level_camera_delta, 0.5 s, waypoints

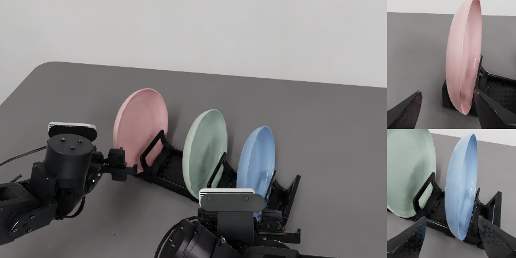R 80 468 277, 17 45 87, 98 -14 -12, 54. L -174 482 411, 14 46 88, 99 -4 -13, 53. Camera 632, 0 71 70, 100 0 0

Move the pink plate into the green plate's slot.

R500500500500500500499 L519522560504501504483
